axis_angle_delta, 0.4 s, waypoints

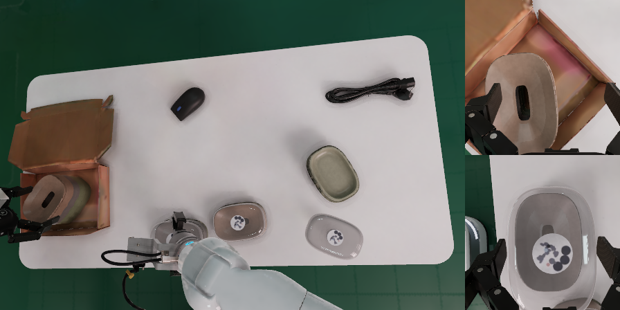R 350 80 86, -1 46 -89, 100 -1 -1, 92. L 440 384 156, 34 -29 -90, -66 -75 0, 103. Camera 456 -200 894, 13 16 -98, 2 -99 -16

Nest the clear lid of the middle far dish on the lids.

right position: 3.5 -14.3 1.6; rotation: -0.05 -0.08 -1.00 8.0; gripper: 8.0
left position: -4.3 -12.9 -3.9; rotation: 0.03 0.01 -1.00 20.3; gripper: 10.3
